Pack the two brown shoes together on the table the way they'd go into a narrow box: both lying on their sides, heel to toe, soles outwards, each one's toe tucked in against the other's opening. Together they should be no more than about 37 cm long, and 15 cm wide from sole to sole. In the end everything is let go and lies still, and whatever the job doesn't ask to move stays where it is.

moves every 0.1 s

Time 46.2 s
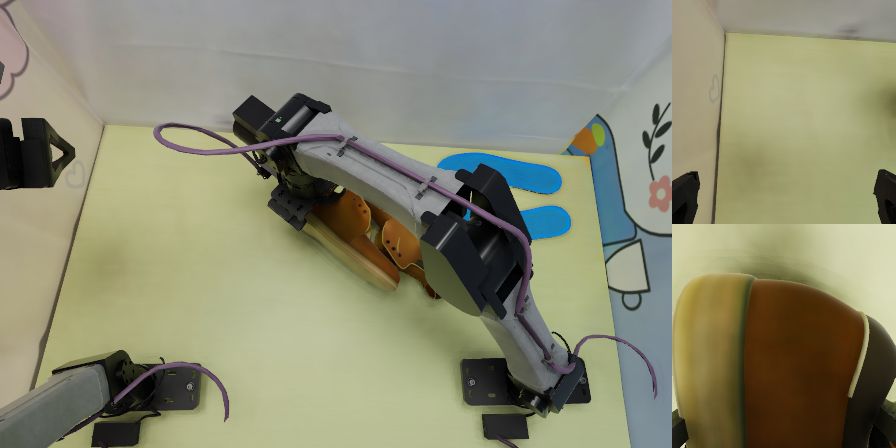C573 R490668311505600501564496577072 L411606304502589546600498499089

R513503510500501500490
R510502505
R507502502
R506502500
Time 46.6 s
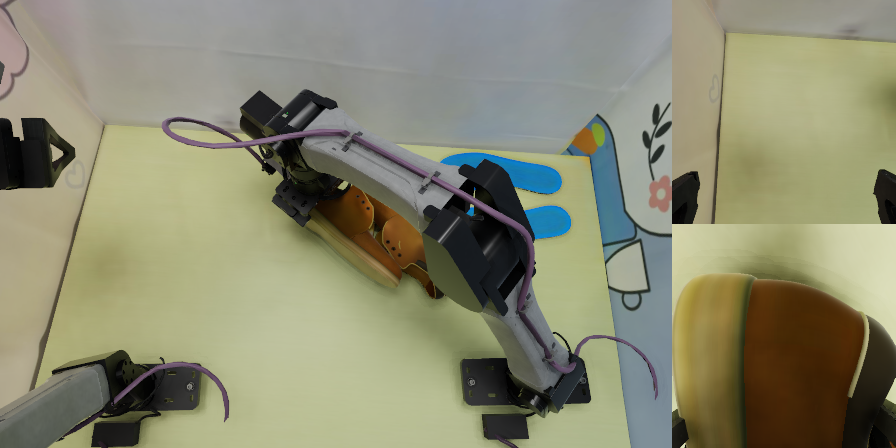C573 R491669313504600501565497576072 L411606304502589546600498499089

R506502500
R506500501
R506500501
R506499500
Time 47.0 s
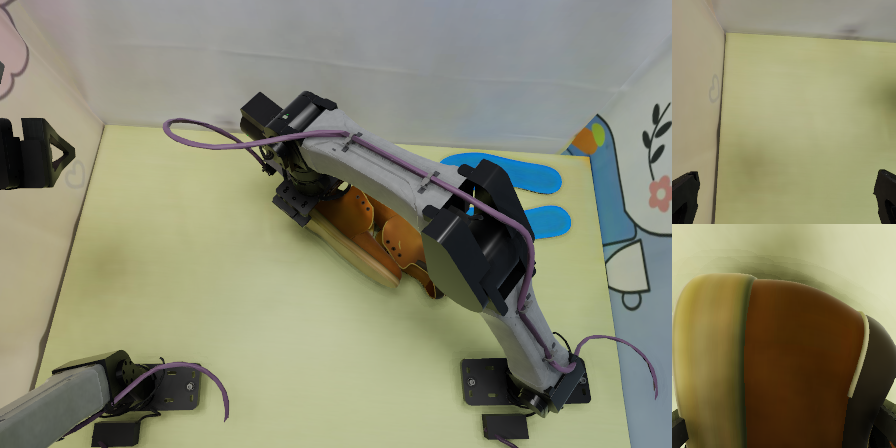C573 R491670313504600501565497576072 L411606304502589546600498499089

R506499500
R506498500
R505497501
R505497501
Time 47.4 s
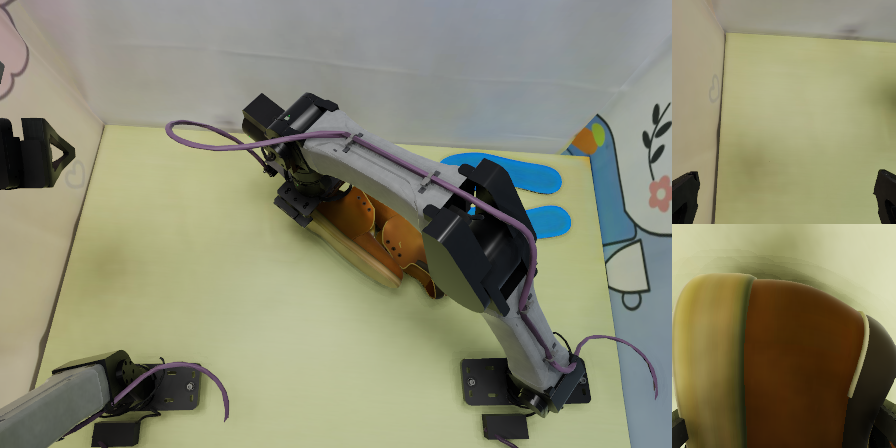C573 R492670312504600500564497576072 L411606304502589546600498499089

R504497501
R504497501
R503497500
R503497500
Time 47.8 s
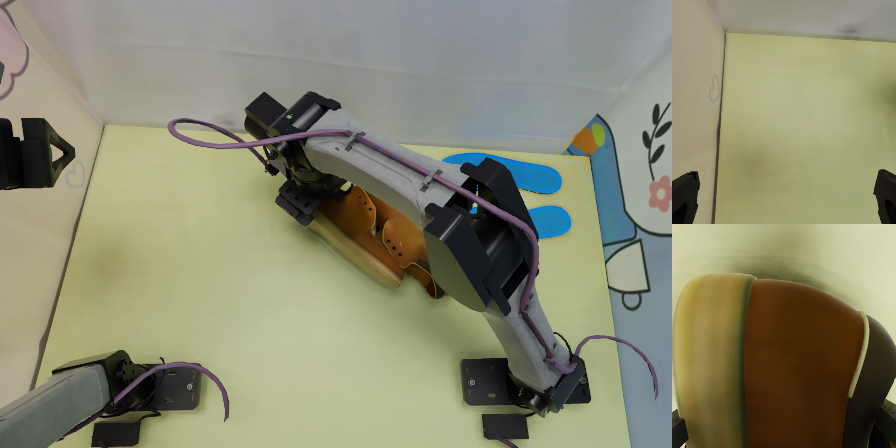C573 R492670313504600500565497576072 L411606304502589546600498499089

R502497500
R502497500
R501497499
R500498499
R500498499
R500498499
R500498499
R500498499
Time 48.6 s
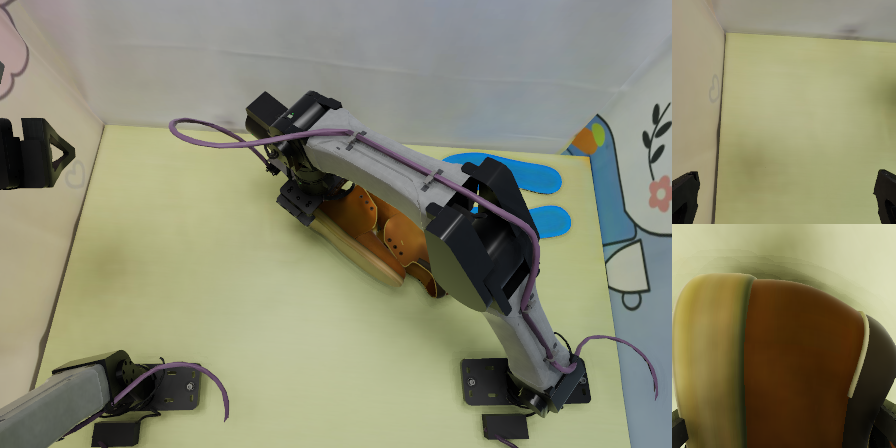C573 R493670313505600500565497576072 L411606304502589546600498499089

R500498499
hold
hold
hold
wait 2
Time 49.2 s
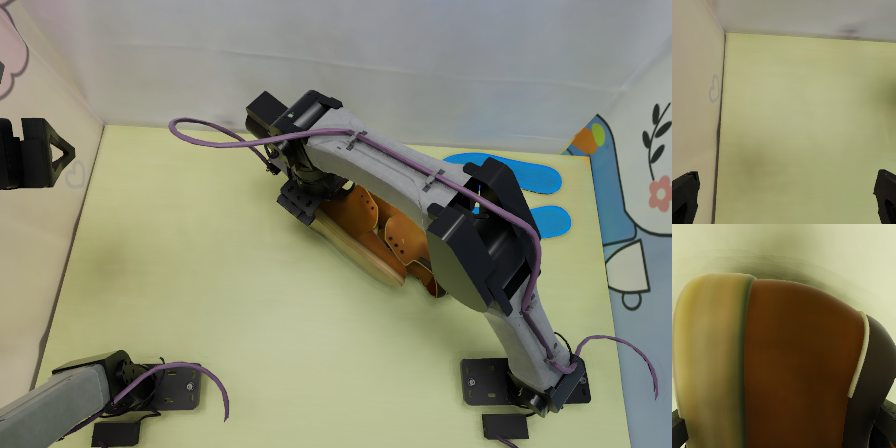C573 R493670313505600501564496576072 L411606304502589546600498499089

R498500499500501500518
R497500497500501500518
R496500497500501500515
R492502499
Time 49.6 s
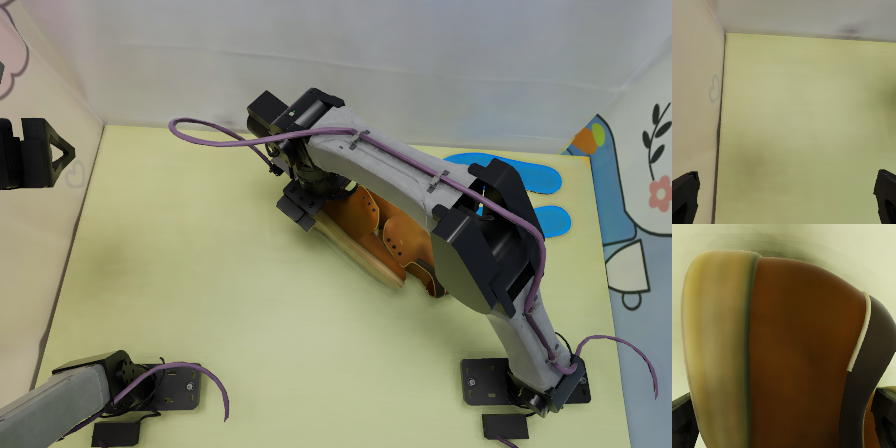C573 R495668312507600500564495576088 L411606304502589546600498499089

R490506501501501503500
R489508502501502503500
R490500502501502503500
R490493502501502503500
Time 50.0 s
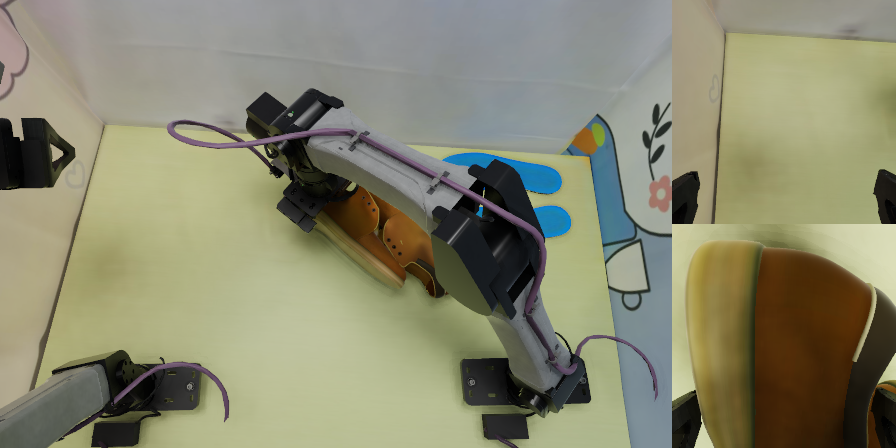C573 R496667311509600499564495577089 L411606304502589546600498499089

R490486502501502504500
R489482503502502504500
R489477503502502505500
R488474503503502505500
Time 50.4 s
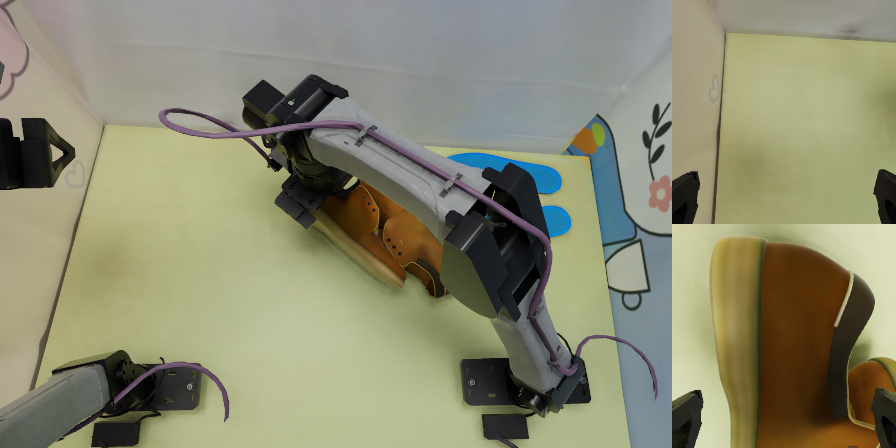C573 R495659311508600500564495577089 L411606304502589546600498499089

R494468507505504506500
R499463510507506507500
R509465508507508507500
R514470506507508508500
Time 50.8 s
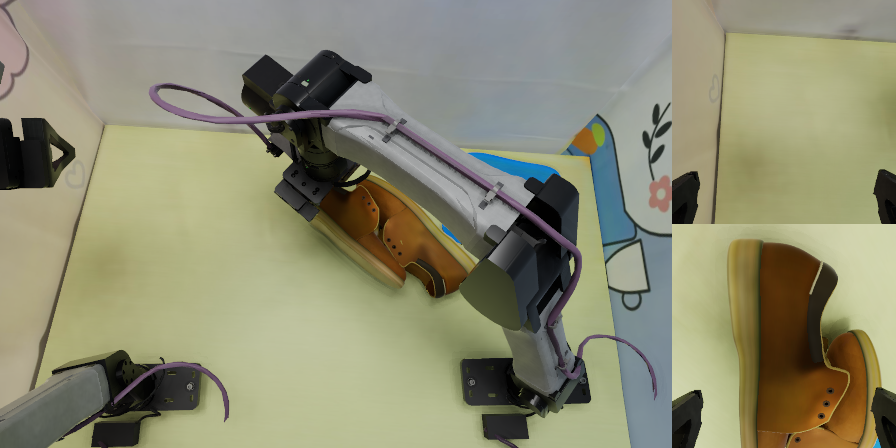C573 R498646310503600505566494575089 L411606304502589546600498499089

R531472505507512507500
R543474504507515506500
R542475507508516506500
R535476510509515507500
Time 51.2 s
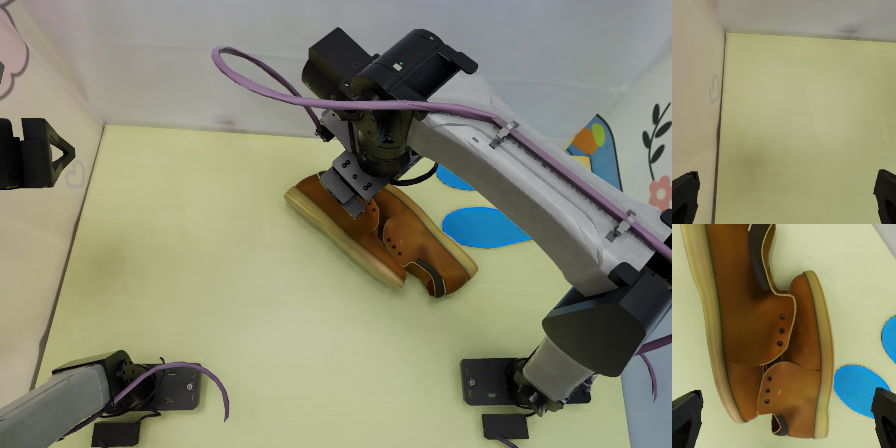C573 R515632308501599511575492565089 L411606304502589546600498499089

R521486511507512507500
R511496511505509505500
R499505512502506504500
R492510513501504503500
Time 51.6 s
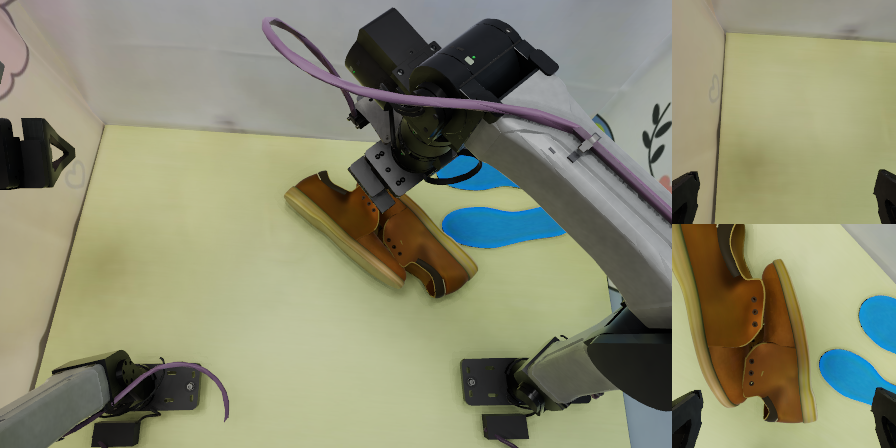C573 R522627308499599516580491560089 L411606304502589546600498499089

R490511512501503503500
R490511512501503503500
R490512512501503503500
R489511512501503503500
R489510512501502503500
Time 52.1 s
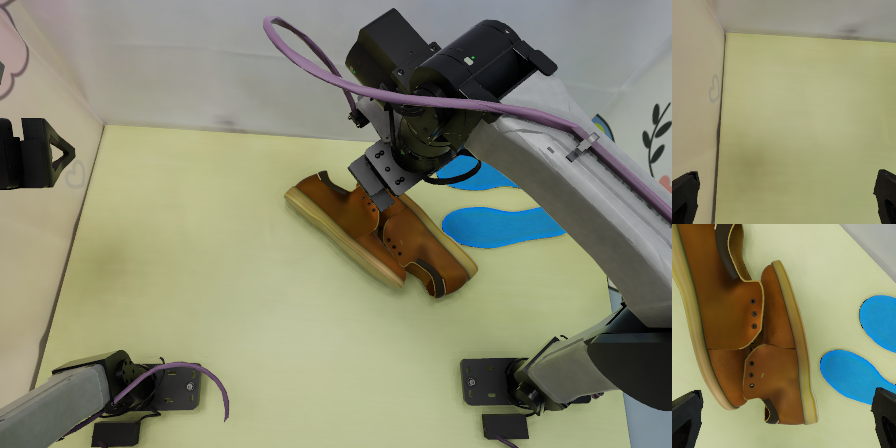C573 R522627308498599516581492558089 L411606304502589546600498499089

R490509511
R492508508
R495505504
R497502501
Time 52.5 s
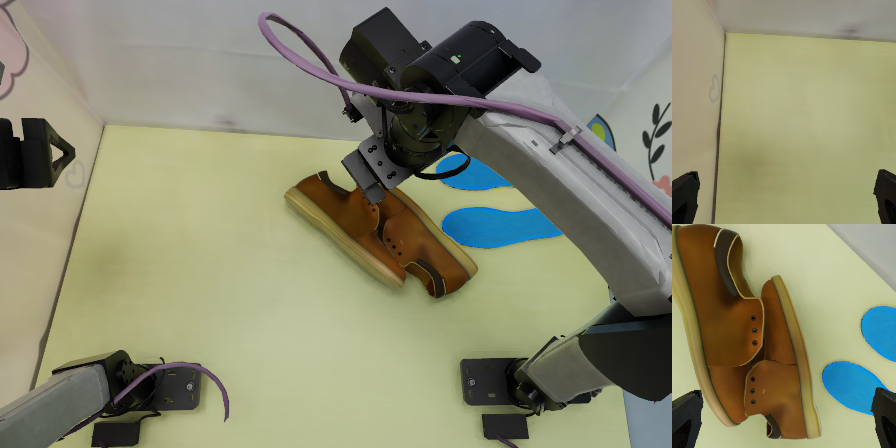C573 R520629311497598518582492557089 L411606304502589546600498499089

hold
hold
hold
hold
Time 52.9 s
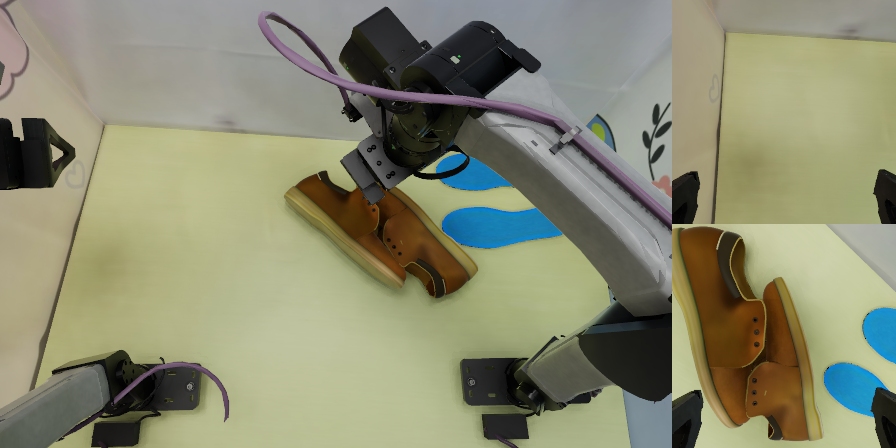C573 R520629311497598518582493557089 L411606304502589546600498499089

hold
hold
hold
hold
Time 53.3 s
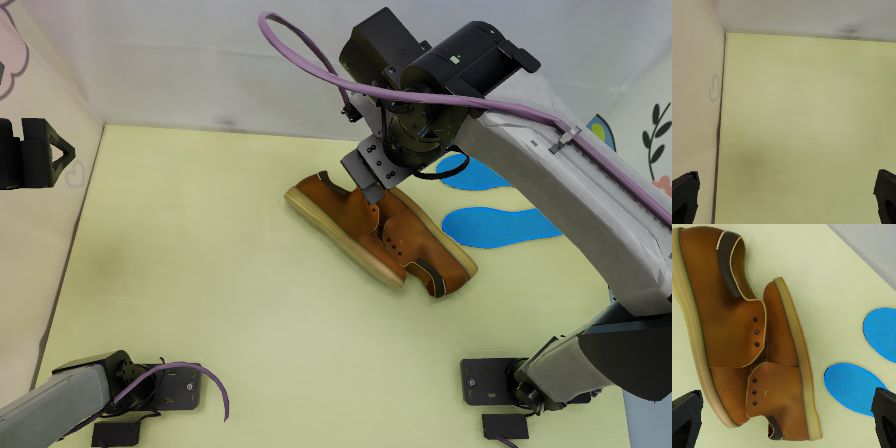C573 R520629311497598517582493557089 L411606304502589546600498499089

hold
hold
hold
hold
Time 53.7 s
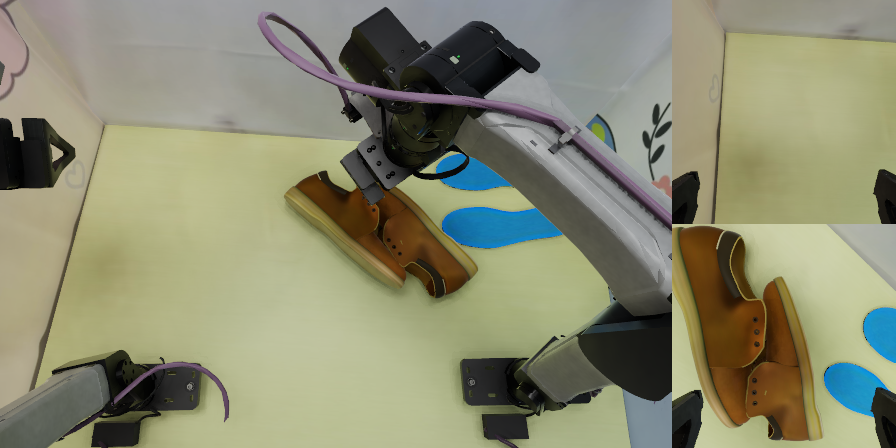C573 R520629311497598517582493557089 L411606304502589546600498499089

hold
hold
hold
hold
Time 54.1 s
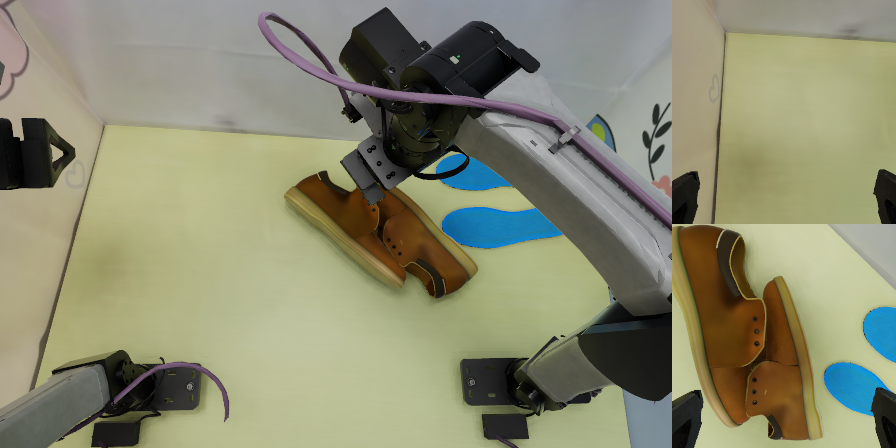C573 R520629311497598517582493557089 L411606304502589546600498499089

done
